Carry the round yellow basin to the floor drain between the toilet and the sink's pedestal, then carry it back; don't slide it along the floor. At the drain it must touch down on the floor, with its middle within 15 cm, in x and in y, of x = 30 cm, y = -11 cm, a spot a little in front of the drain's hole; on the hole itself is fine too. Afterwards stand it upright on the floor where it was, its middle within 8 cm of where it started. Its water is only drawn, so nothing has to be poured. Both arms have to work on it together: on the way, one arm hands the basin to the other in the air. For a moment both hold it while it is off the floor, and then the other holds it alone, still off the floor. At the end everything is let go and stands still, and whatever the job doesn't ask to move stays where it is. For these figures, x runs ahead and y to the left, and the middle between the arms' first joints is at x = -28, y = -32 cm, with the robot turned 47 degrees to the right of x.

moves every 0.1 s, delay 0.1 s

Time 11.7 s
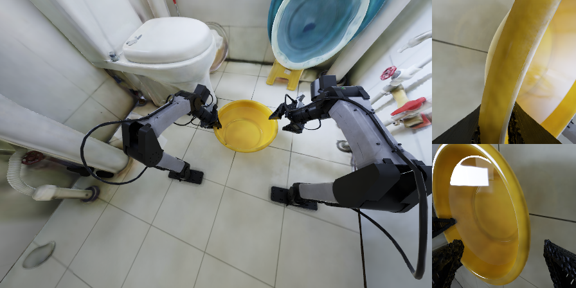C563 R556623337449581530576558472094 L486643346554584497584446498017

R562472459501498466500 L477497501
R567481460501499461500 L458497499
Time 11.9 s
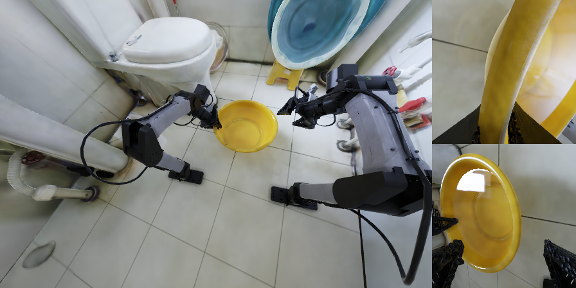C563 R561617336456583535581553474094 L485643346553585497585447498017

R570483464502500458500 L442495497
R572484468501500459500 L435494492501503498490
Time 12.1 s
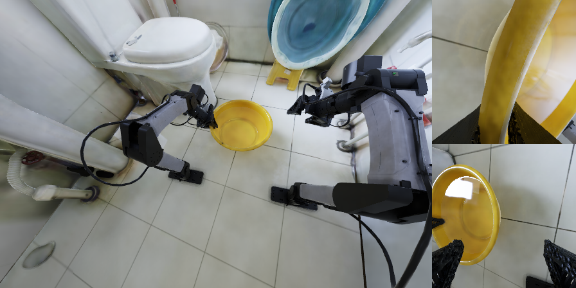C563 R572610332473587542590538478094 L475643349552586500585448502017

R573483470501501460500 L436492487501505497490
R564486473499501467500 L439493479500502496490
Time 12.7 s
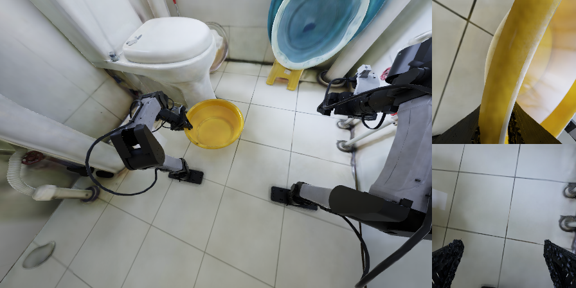C563 R592601329501586551598510481094 L444642347550586508585449512017

R513508482492503492500 L456495469499487495490
R512508482492504493500 L458495470498485495490
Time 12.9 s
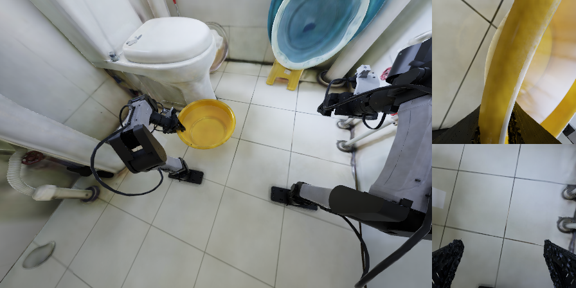C563 R592601329501586551598508483094 L431642344549586516583448522017

R512508482492504494500 L460495471498484495490
R511507484493504495500 L464495473498483495490
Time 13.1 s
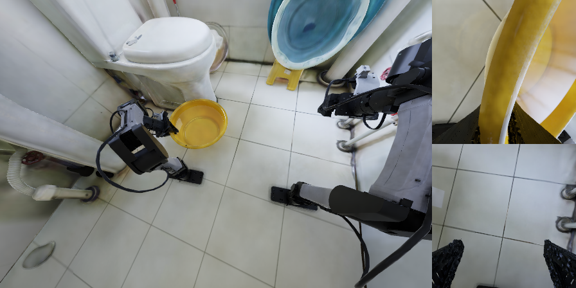C563 R593602328503586550598507483094 L425642342548585521580448529017

R508506487494503496500 L466496476498482494490
R505505491496502497500 L467496479498482494490
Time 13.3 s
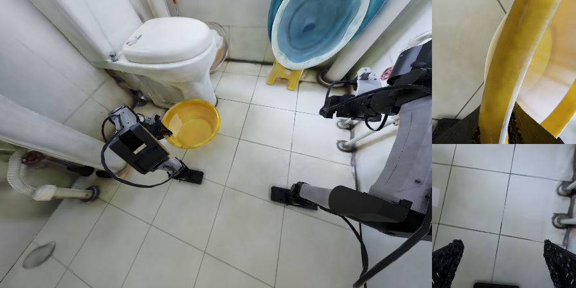C563 R594602326506588547598504481094 L415642338544585529575448540017

R503504495497501498500 L467496483498481494490
R501504498 L467494487498480495490
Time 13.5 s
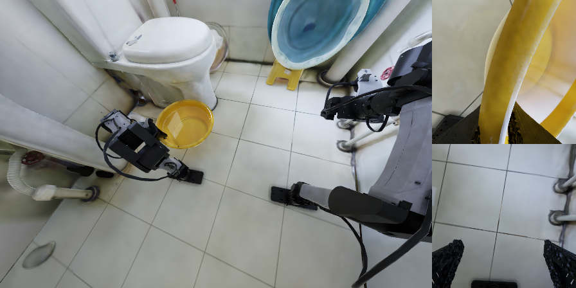C563 R595602324508588546598501480094 L408642335541585533569447549017

R500504500 L466493490498479496490
R499503501 L464494494498478496490
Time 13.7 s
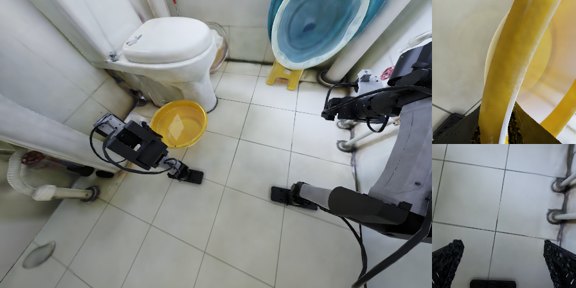C563 R595603324509589546598501480094 L404642334538585536565447555017

R499502502 L461495497498478496490
R499501502 L458496500499479497490
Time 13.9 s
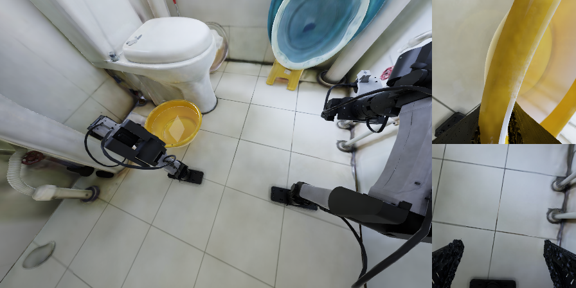C563 R595603324509589545598501480094 L398642333535585540558447562017

R499501502 L457496503499480498490
L460499504499483499490
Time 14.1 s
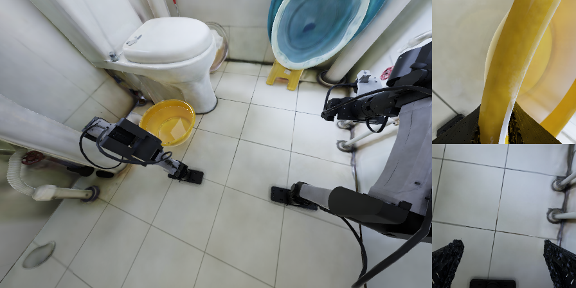C563 R595603324509589545598501480094 L390642334530585543550448569017

R499501502 L462502505499485499490
L470510503500489499490
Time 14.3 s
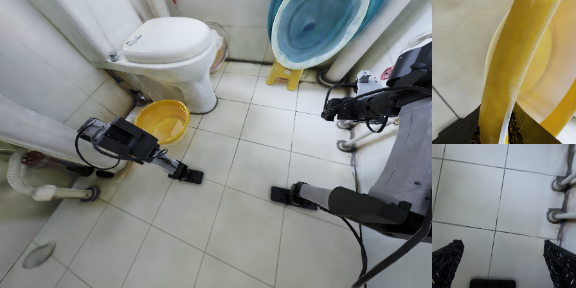C563 R595603324509589545598501480094 L386642334527586544546448572017

L476517502500492499490
L484521501500495499490
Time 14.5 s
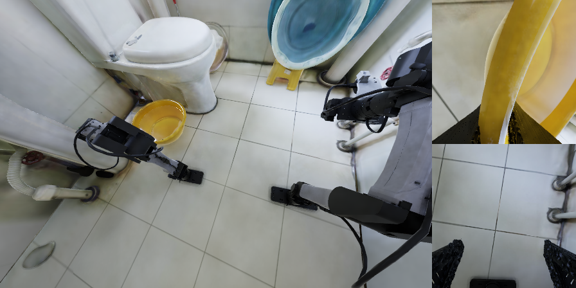C563 R595603324509589545598501480094 L381644335525586545542449575017

L491524500500496499490
L496525497499497498490
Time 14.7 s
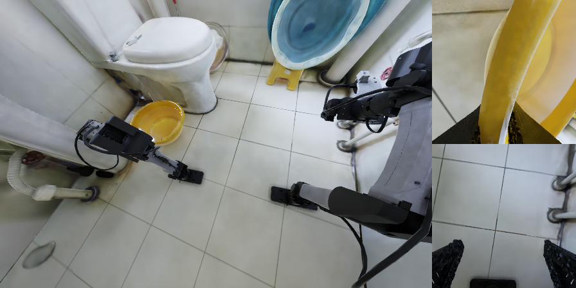C563 R595603324509589545598501480094 L379646336524586546542449575017

L499524496499497497490
L498521497499498498490
